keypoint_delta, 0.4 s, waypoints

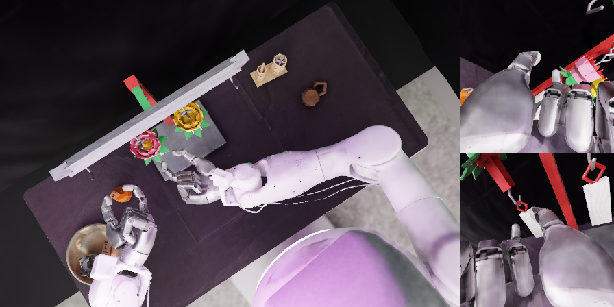R -156 856 53, -72 -32 61, 69 -24 68, 29, tips -51 -75 196, -48 -113 196, -27 -77 97, -7 -80 91, 11 -88 81. L -257 753 -34, -49 -21 85, 87 0 50, 34, tips -50 74 194, -49 116 194, -27 77 97, -6 80 92, 12 87 83. Camera 1045, 0 100 8, 100 0 0

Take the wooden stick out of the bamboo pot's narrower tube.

R504500504500496496493495490m500500500 L501500500503501503495501498t500500500i501498499r500500500
